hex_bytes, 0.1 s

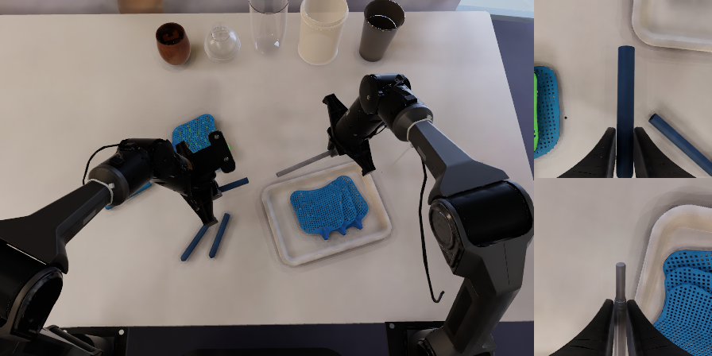R 141 782 380, -19 98 4, 43 12 -90, 8. L -100 781 289, 33 94 12, 37 -1 -93, 13. Camera 858, 0 93 38, 100 0 0

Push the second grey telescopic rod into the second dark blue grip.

806807800800800800FFF800800800800800800FFF
